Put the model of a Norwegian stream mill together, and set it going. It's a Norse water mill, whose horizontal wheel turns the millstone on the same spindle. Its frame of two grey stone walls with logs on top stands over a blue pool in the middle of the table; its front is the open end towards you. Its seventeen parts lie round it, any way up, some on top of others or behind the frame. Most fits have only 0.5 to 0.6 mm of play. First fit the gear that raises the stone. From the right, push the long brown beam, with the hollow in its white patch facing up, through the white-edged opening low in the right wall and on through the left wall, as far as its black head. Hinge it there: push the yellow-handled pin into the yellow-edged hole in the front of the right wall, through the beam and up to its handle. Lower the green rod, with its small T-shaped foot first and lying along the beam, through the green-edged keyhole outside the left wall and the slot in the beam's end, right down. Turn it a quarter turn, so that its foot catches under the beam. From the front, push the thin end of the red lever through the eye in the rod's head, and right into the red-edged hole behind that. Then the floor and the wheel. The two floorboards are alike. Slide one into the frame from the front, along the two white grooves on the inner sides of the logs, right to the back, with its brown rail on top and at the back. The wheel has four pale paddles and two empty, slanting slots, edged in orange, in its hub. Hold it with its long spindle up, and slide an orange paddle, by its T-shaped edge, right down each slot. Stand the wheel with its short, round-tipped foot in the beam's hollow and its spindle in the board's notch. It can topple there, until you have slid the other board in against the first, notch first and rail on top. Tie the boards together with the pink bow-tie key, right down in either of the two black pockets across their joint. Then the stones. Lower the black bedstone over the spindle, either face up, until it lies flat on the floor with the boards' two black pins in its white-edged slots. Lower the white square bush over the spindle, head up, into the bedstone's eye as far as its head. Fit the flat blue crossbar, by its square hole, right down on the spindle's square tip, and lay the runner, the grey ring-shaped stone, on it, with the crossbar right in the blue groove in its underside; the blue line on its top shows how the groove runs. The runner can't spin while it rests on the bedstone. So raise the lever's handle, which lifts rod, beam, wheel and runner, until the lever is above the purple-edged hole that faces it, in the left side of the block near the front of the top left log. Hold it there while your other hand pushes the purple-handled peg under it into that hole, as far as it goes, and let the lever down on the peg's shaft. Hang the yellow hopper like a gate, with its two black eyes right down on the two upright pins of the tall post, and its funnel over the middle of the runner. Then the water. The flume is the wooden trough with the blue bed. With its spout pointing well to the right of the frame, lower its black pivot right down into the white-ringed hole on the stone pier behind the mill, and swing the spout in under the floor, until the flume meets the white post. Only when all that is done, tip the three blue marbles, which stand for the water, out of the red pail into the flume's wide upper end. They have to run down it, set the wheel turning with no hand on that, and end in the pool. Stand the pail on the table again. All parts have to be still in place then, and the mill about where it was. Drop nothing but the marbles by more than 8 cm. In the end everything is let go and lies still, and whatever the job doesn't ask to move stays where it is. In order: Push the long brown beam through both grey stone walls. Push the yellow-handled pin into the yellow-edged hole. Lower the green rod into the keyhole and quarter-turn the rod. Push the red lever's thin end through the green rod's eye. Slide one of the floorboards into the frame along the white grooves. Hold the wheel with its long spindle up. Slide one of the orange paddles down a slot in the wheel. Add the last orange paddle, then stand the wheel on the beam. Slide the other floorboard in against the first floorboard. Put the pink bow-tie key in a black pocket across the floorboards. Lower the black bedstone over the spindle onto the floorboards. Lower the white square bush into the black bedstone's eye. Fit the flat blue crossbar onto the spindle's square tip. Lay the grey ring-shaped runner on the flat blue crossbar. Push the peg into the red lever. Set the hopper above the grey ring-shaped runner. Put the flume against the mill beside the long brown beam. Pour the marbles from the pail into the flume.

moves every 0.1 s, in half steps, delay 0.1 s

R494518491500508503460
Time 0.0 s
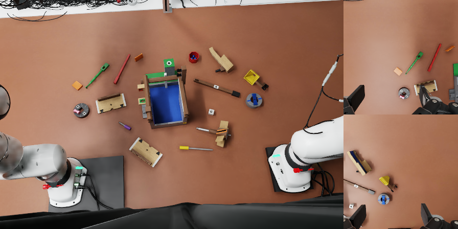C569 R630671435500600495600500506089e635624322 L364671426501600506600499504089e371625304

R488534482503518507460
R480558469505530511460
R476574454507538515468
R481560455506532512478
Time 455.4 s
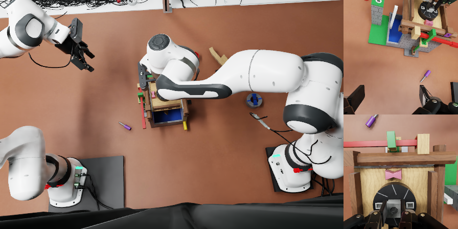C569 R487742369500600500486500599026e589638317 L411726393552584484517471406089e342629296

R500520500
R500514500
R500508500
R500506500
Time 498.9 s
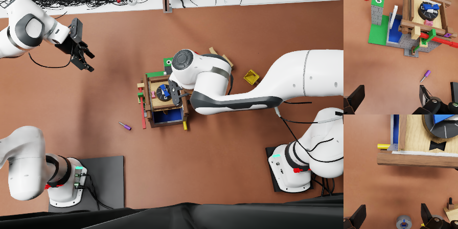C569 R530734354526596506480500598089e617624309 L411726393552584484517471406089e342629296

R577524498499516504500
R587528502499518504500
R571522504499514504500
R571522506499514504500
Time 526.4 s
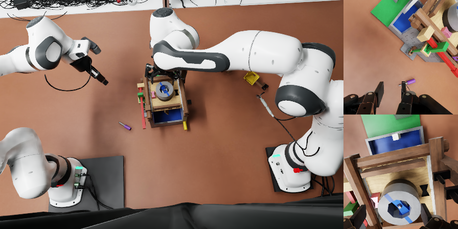C569 R486734374495597476600504494089e590642329 L421737377541590484566459437033e348626288

R579418507502506511500 L509522467493470510500
R599426506502508514500 L510520465493468510500
R614440505504508515500 L511522464493468510500
R621454502506510519500 L511520464493468510500
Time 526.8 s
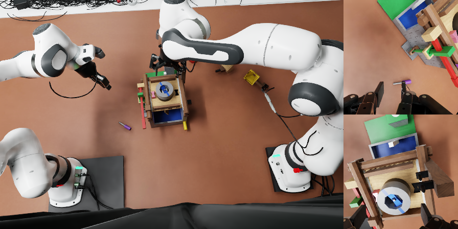C569 R493725378489597477599509492089e597636327 L423740372538591485577460450033e349626286

R626466496506510519500 L509520463493468510500
R604476488506508516500 L505514472495476507500
R604484485507506515500 L505514472497476508500
R605488486506506516500 L505516472497474508500
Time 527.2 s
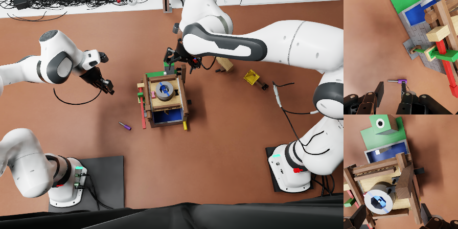C569 R506721381482596480598516488089e609629321 L426744368535593485585462464033e351625284

R613492489506508519500 L509518467497470508500
R596490489506508516500 L505514472498476506500
R601492488506508516500 L505516472498476506500
R602494487507508517500 L505516472498474506500
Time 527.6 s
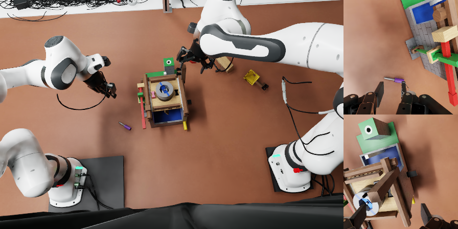C569 R518722382476595482596522486089e619625316 L428746364532594486591466477033e352625283

R610498490506508519500 L507518469495470507500
R592496487506506516500 L506514475497476505500
R595498486506508516500 L507514473498476506500
R597500488506508519500 L510516473498472506500
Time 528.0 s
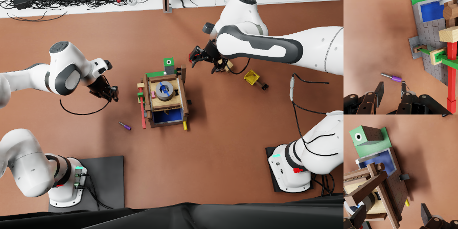C569 R530723384469594484595528483089e627622311 L430749360529595487595469489033e353624282

R604504488508508520500 L510522468497470508500
R588502486507506517500 L506518475498476503500
R589502485506506519500 L507520473497474505500
R591502486506508519500 L508524474497468505500e520496482
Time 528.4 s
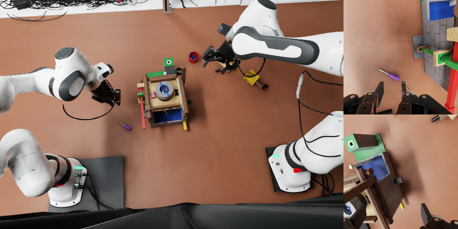C569 R541726385463592487592535481089e635621306 L432752356526596488596474502033e355624281

R592504487506508519500 L512526472497466505500e523496482
R596502489506508519500 L514534466496462509500
R596498489506508519500 L517542463494456513500
R569494485506506516500 L518548461494450513500
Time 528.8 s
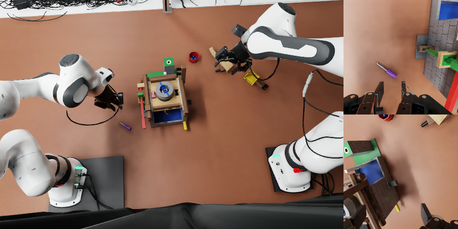C569 R554728387457589490589541479089e642621302 L434755351524596489596478519033e358624280

R543490481505504513500 L519552459494448513500
R519490477505502511500 L517556463494448513500
R508490479504502508500 L515558464495446514500
R505492482503502507500 L515560469495446514500
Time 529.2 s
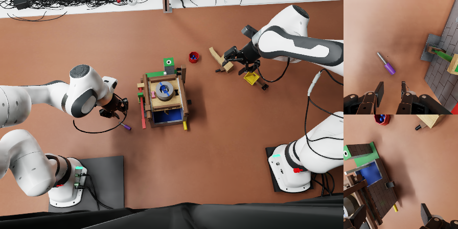C569 R560728387453588491587544478089e646622298 L438761345520598490589486543033e363623281

R504492483504502505500 L515564472495446514500
R504492483 L508548481496462509500
R504494488 L506548487499466509500
R501496491 L506544492499466509500
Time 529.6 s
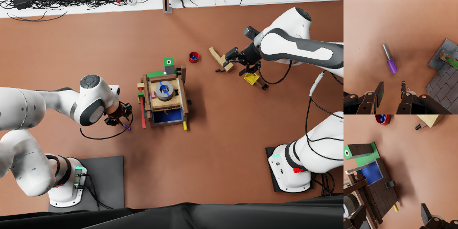C569 R561727385451587493586546478089e648622296 L440769340515599492577494563033e371622284

L509542491500466507500
L507532493499476504500
R498502503 L507530497500480503500
R499502504 L506526499500480503500
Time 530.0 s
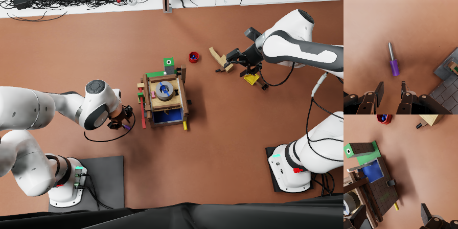C569 R561727384450587493585547478089e650623295 L440774339511599493568498573033e376622287

R499502504 L506526502500480503500
R499502504 L507526500500482503500
R499502504 L509524501499482502500
R498502503 L509524501499482502500
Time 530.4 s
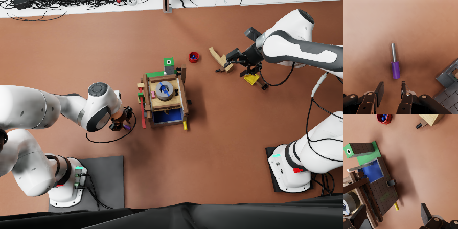C569 R561727384450587493585547478089e650623295 L440777338510599493561499579033e380623289

R498502503 L509520501499486502500
R498502503 L508516503502490501500
R497500505 L508510503502494501500
R497498505 L506506502
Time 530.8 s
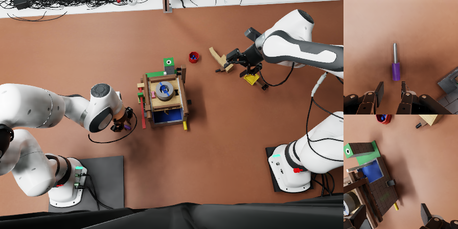C569 R561727384451587493585547478089e650623295 L441779338509599493557501582033e382623291

R498498503 L506504502
L505504503
L503504502
L500504503
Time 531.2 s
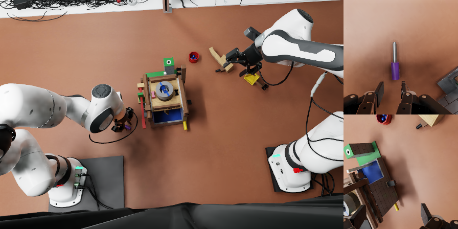C569 R561727385451587493585547478089e650623295 L441779338509599493556501583033e383623291

hold
hold
hold
hold
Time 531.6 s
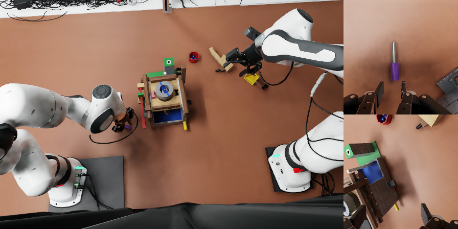C569 R561727385451587493585547478089e650623295 L442780338509599494556500583033e384624291

hold
hold
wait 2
L500504500498498499500
L503510500498496499500
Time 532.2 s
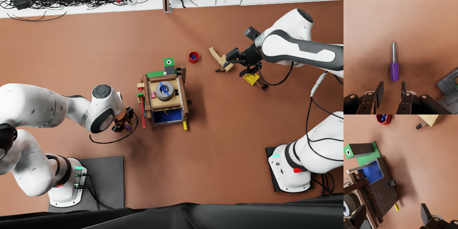C569 R561727385451587493585547477089e650623295 L441780338509599494555500584033e384624291

L503520500
L503526500
L504532498
L507534497
